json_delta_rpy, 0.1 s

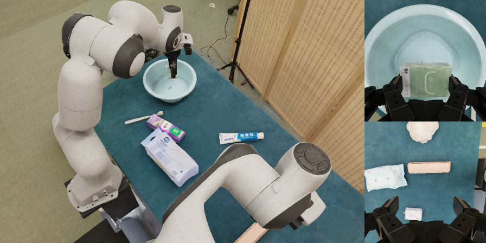R 337 -243 322, 2 -1 -100, -100 -2 -2, 85. L 515 486 134, -4 0 -100, -47 -88 2, 65. Camera 16 -269 1109, 32 43 -85, 80 -60 0

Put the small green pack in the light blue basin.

{"left": {"position": {"x": -7.1, "y": 4.6, "z": -9.5}, "rotation": {"roll": 0.1, "pitch": 0.2, "yaw": 0.2}, "grip": 0.29}}
